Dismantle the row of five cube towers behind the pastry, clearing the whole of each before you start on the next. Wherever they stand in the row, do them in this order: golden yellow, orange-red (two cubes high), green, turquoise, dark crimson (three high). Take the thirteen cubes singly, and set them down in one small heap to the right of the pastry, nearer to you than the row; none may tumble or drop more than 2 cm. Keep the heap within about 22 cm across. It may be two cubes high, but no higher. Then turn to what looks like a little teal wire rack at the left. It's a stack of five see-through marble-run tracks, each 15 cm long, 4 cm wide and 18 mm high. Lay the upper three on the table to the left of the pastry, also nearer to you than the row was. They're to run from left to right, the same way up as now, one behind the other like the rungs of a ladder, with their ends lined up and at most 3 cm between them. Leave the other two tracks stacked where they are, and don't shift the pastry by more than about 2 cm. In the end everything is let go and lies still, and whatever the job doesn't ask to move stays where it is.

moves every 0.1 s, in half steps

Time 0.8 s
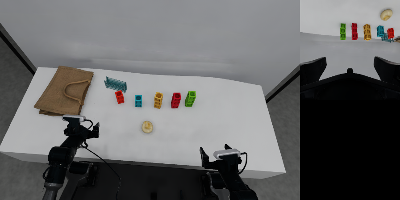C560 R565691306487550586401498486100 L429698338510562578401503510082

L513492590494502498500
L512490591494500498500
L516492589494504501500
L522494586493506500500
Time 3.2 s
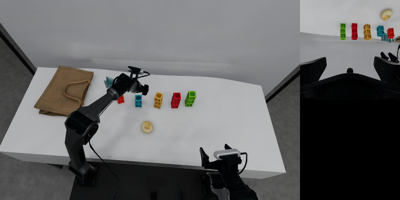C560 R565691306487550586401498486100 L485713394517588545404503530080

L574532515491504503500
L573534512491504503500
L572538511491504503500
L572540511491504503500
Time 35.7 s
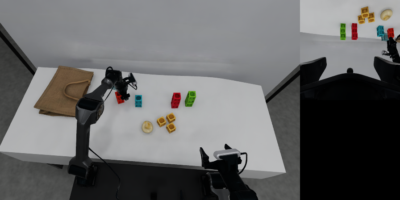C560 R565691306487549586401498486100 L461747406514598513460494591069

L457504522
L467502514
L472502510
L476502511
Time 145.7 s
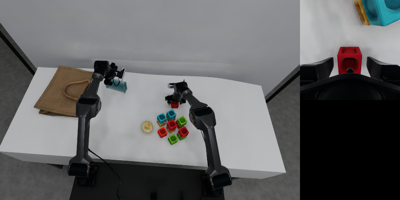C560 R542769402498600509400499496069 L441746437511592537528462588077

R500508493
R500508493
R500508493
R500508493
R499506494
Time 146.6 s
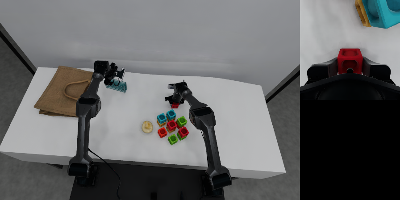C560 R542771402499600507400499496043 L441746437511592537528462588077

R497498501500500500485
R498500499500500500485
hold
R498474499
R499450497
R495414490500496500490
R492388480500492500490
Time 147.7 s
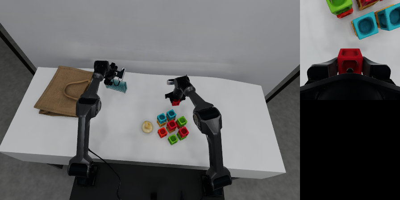C560 R539747393498600507401499487043 L441746437511592537528462588077

R463454428500480500490
R462462430502480501490
R461468432503480502490
R461472432503480502490
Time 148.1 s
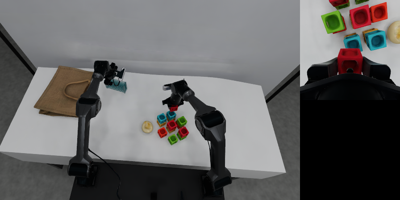C560 R534741380498600505403500477043 L441746437511592537528462588077

R459478430503480502490
R459482428503482502490
R457490427503482502490
R457496427503482502490
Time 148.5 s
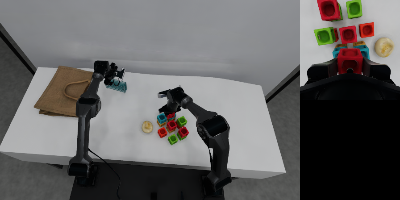C560 R528739367498600505406499466043 L441746437511592537528462588077

R459508428503484502490
R461516432503486502490
R466532439503486502490
R470546447503488502490
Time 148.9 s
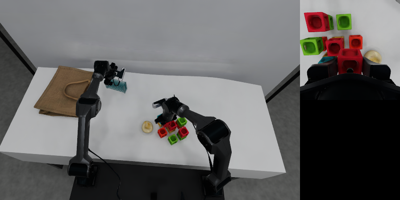C560 R522742355497600504410499457043 L441746437511592537528462588077

R478556464503490502490
R484556480503494502490
R489552488
R494536494502498501490
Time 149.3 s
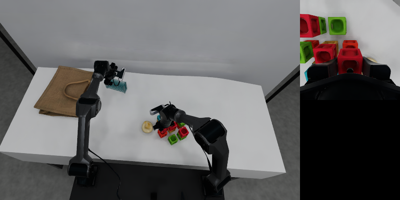C560 R520750352496600505411499454043 L441746437511592537528462588077

R496532495
R497530498
R497530498
R499528497
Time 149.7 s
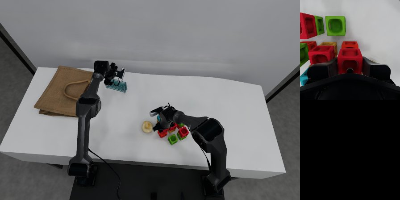C560 R519755351496600505411499454043 L441746437511592537528462588077

R499526497
R499524497
R499524497
R499522497
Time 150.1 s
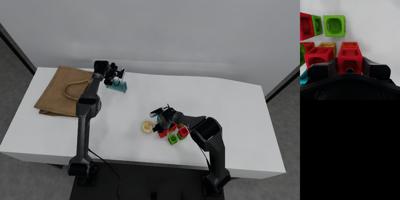C560 R519758352496600505411499454043 L441746437511592537528462588077

R499514497
R501510496
R501506496
R501506496
R499506497
R499506497
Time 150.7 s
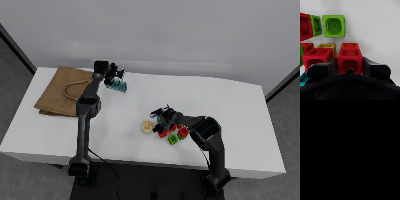C560 R519759351496600505411499454043 L441746437511592537528462588077

R499506497500500500514
R499504497500500500509
R501502498500500500505
hold
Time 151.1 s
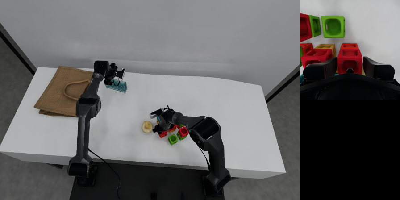C560 R519759351496600505412499453052 L441746437511592537528462588077

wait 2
R500474500
R502448501
R520428506500502500506
R536418511502506501506
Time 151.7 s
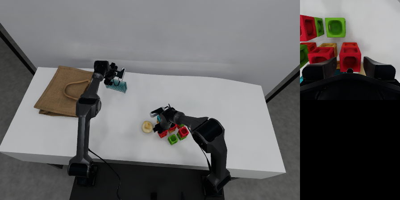C560 R520753351496600506411499454056 L441746437511592537528462588077

R533436515
R547450519502506501508
R561458521502506501508
R576462523502510501508
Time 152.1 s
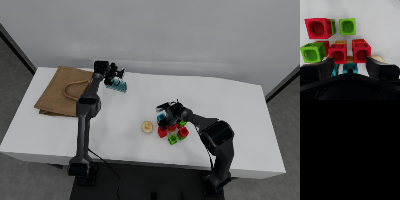C560 R528745355496600508409499458066 L441746437511592537528462588077

R584468521500512500505
R585476520500512500500
R585478520500512500500
R585482520502514501500
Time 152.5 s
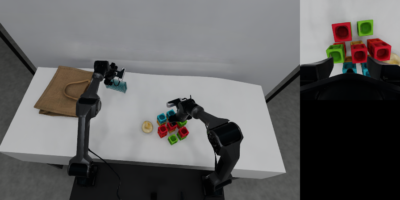C560 R542742359497600509406500465069 L441746437511592537528462588077

R585484520502514501500
R584486521502514504500
R584488521502514504500
R584490521503516502500
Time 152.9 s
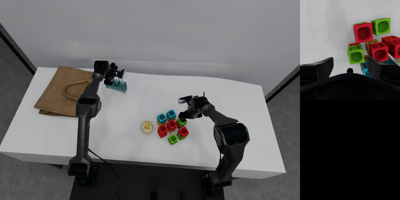C560 R556741362497599510403500474069 L441746437511592537528462588077

R583490523503516502500
R583490526503516502500
R584492529504516501500
R583494530504516501500
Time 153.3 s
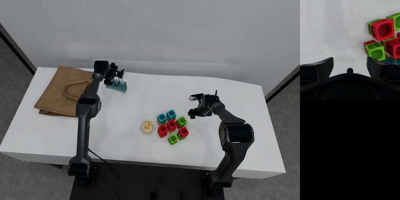C560 R570741366498599511401500484069 L441746437511592537528462588077

R583496530503516502500
R584496529503516502500 L503522495496502502500
R584496529503516502500 L508542488491502503500
R585498527503516502500 L507562490488502504500
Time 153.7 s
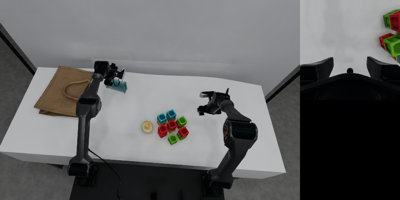C560 R584741370499599514400500494069 L441748437511593536528463589077

R585498527503516502500 L504574493485502505500
R583498526503514502500 L504552493488502504500
R583496526503514502500 L503526492492500502500
R583496526502512501500 L503508492
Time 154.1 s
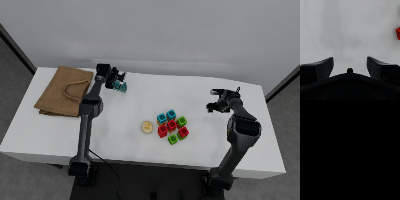C560 R598742375500599515400500503069 L441756436510595530528468590077

R583498526503512499500 L502502497
R583498526502510501500
R585498524502510501500
R558496517502506501500
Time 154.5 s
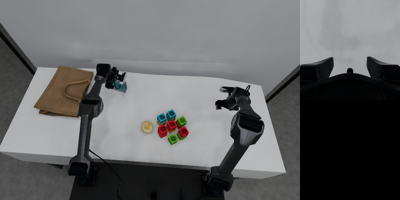C560 R611743379502599516400500509069 L441756436510595530528468590077

R551498514502506501500 L503502499499502502493
R548498515 L501502498499502502493
R550498516502504501500 L501504498
R537496510 L499504497
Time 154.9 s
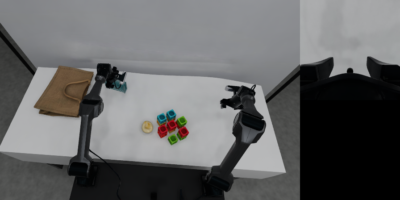C560 R619744381502599517401500512069 L441756436510595531529468590071

R531498508 L499504497499500502460
R526498508 L498502499499500502460
R526498508 L501502498500500500471
R524498506 L501502498498500499490
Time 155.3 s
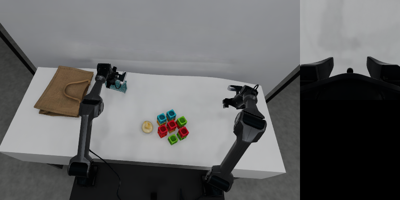C560 R623745383502599517401500513069 L441756436509595531529468590028

R522496507 L499504497
R522496507
R520496506
R520496506 L501496503
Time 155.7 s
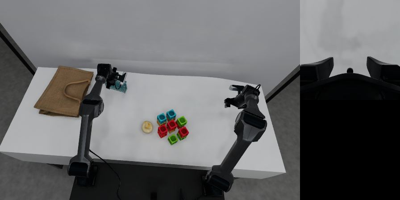C560 R626746384502599517401500513069 L441757436509595529529470591027

R515496503 L501496503
R509494501 L501496503
R504492501
R504492501
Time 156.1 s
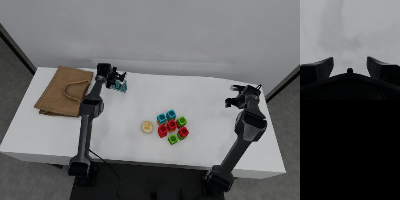C560 R626746384502599516401500513069 L441756436509595530529469590027

R504492501
R503492502
R503494502
hold
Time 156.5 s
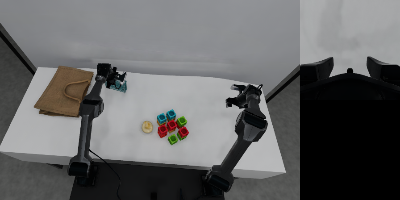C560 R627745384501599517401499512069 L441756436509595530529469590027

hold
hold
L499500502502500501540
L500500500502500501540
